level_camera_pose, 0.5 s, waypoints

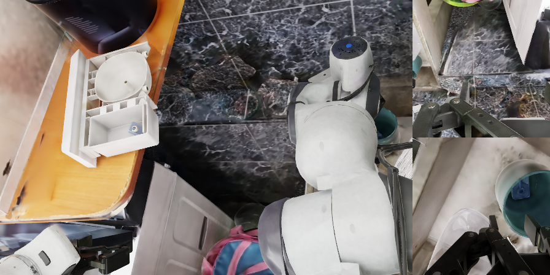R 33 1021 516, -1 100 -1, 94 1 34, 38. L -448 629 161, 8 89 45, -98 -2 19, 88. Camera 1218, -33 83 46, 93 37 0
R508755379499600499594501534038 L388657290508589545402498519088

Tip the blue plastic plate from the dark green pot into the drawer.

R507756380495600498594505534038
